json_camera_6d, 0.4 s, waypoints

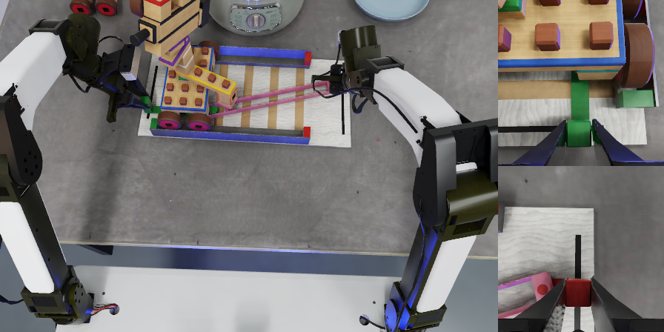R 215 -186 877, 4 -16 99, 100 6 -3, 18. L -228 -141 861, 51 31 80, -6 94 -33, 18. Camera 795, -1 -35 -94
{"right": {"position": [0.215, -0.186, 0.877], "rotation": [0.052, -0.985, -0.163, 0.998, 0.058, -0.033], "gripper": 0.018}, "left": {"position": [-0.228, -0.141, 0.861], "rotation": [0.858, -0.123, -0.499, -0.058, 0.942, -0.332], "gripper": 0.018}}

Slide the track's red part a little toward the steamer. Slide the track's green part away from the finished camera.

{"right": {"position": [0.215, -0.186, 0.877], "rotation": [0.052, -0.985, -0.163, 0.998, 0.058, -0.033], "gripper": 0.000}, "left": {"position": [-0.227, -0.137, 0.859], "rotation": [0.856, -0.121, -0.503, -0.066, 0.939, -0.337], "gripper": 0.000}}
